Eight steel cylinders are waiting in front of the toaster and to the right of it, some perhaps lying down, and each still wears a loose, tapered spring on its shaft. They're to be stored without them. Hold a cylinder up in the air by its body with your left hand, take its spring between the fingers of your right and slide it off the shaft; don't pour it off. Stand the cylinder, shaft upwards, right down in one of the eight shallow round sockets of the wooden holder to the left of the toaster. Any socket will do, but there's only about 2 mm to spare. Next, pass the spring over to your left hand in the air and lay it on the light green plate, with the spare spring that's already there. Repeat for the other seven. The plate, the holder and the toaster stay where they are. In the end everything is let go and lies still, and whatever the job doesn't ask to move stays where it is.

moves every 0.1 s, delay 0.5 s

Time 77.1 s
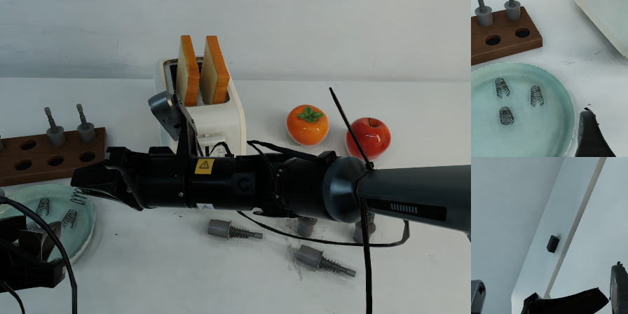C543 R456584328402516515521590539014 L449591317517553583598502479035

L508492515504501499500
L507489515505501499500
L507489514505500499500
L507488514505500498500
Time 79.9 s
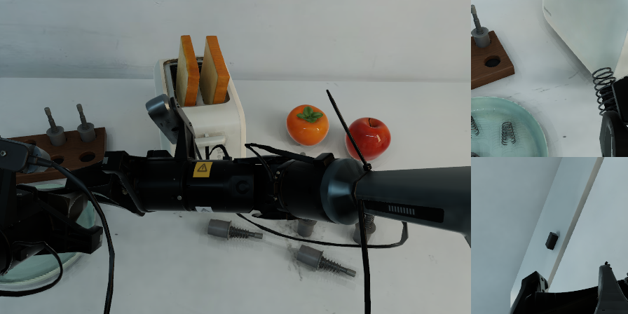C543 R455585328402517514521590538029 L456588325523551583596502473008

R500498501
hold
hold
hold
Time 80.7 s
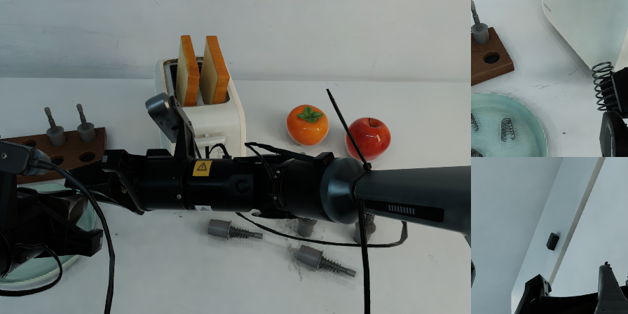C543 R455585328402517514521590539029 L456588325523551583596502473008

R500499500
hold
hold
R500500499500499500507
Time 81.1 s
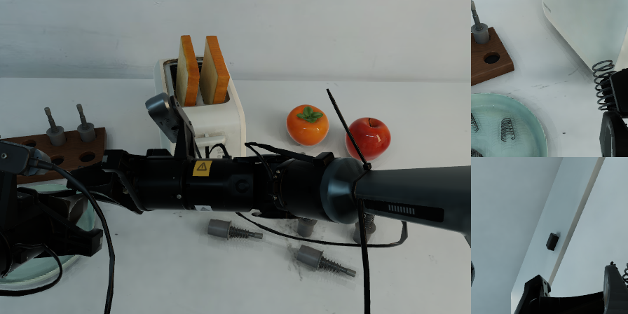C543 R455585328402517514521590539018 L456588325523551583596502473008

hold
hold
hold
L498496494
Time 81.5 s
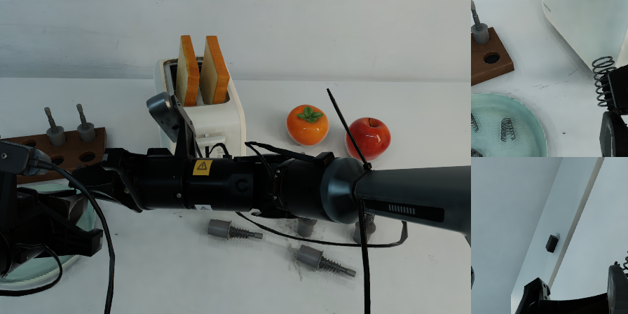C543 R455584328403517515521590538018 L456588325523551583596502473008

L495492487499500499500
R499503496504498501500 L494490481497500499506
R499504493509496501500 L494489477496501500506
R499508490515495502500 L495491480493501501510
R499512489518495503500 L496492485492500502508
R499514490520496504500 L497492494489500504511
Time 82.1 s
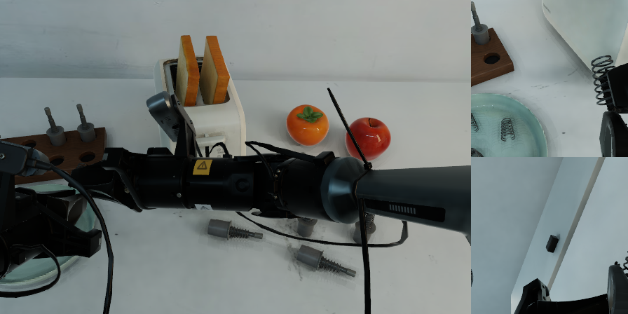C543 R455584328403517515521590538017 L456587323523551583596502472008

R500513491521497504500 L497492500488499505507
R500512493522499504500 L499492507485499506500
R500511493522500504500 L500493511483499507500
R500510494522501504500 L502496515481499508500
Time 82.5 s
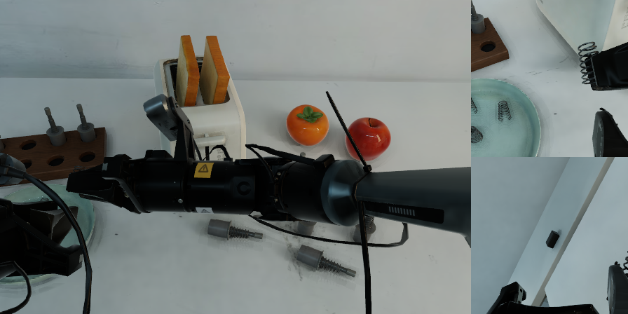C543 R455585326402513512518584552017 L456584316525556579595499470021

R500510495520501504500 L503497516482500507500
R500508496514501503500 L502499512486499505500
R501508497512501502500 L502500511489500504500
R501507497511502502500 L502501510490500504500
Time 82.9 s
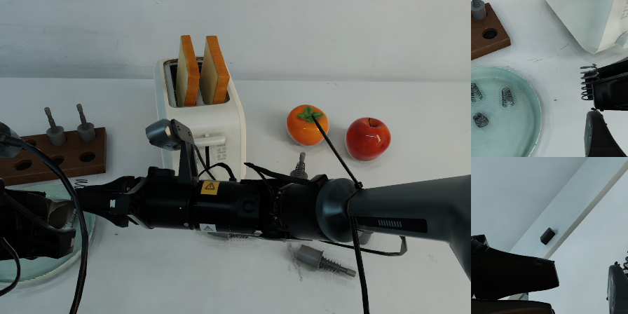C543 R456588324401507512513569571017 L455579317522568570596500471027

R500508498511502502500 L502502511490500504500
R500507498509502502500 L501502509492500503500
R500508498509502502500 L501505508494500503500
R501508498510502501500 L501507507496500503500
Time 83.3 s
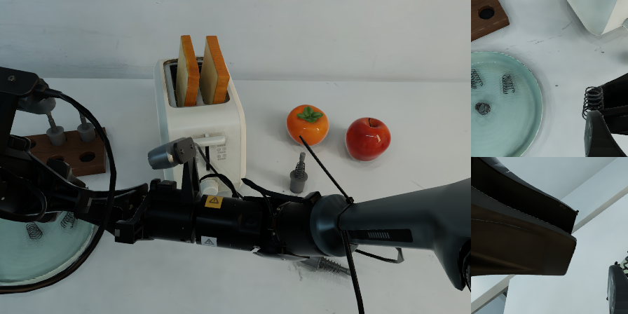C543 R456590324401501513512555583017 L457579321518580558595500470027

R501509498511503501500 L501508508496500502500
R501508498509502501500 L500507507497500502500
R500506498505502501500 L499504505
R500505498 L498503504
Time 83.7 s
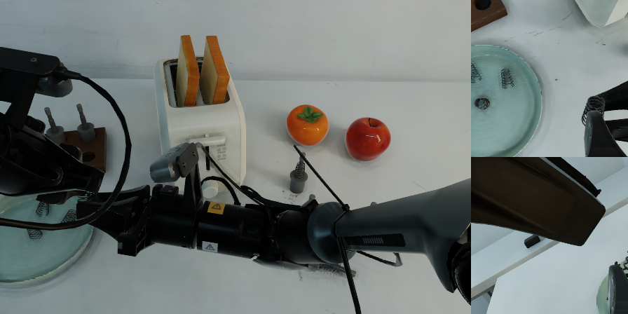C543 R457591324401497515512544589017 L458579323516585550595500470027

R499504497 L498502504
R499504497 L498501504
R499505497 L498501503
R500504497 L498501502
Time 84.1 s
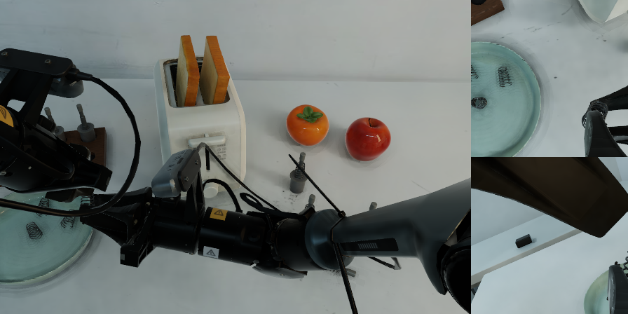C543 R457593324402495517514534593017 L458581324515587548595500469027

R500503499 L499501501
L499501501
hold
hold
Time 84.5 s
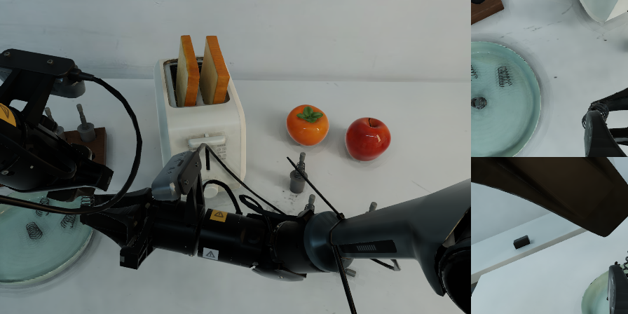C543 R457593324402495517514534593017 L458581325515587547595500469027

hold
L500506503
L499512505
L499511505
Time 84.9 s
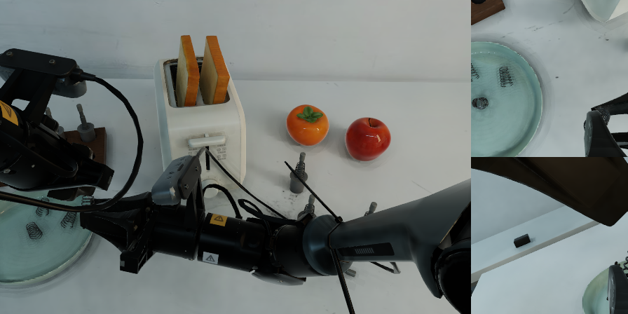C543 R457594324402495517515535593017 L458581325514587547595501469027

L500513504
L500512504
L500512504
L500511503
L500508502
L500508502
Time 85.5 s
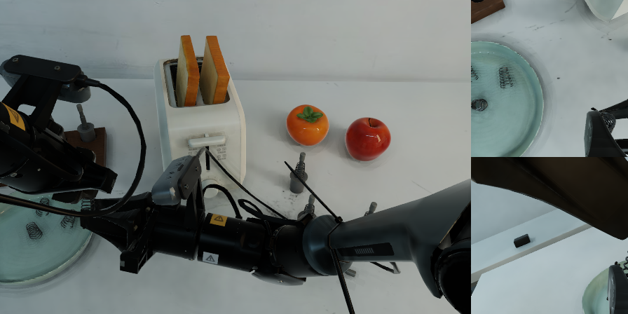C543 R457594324402495517515535593017 L458584326514587547595501470027

L500509502
L500508502
L500507501
L501505501
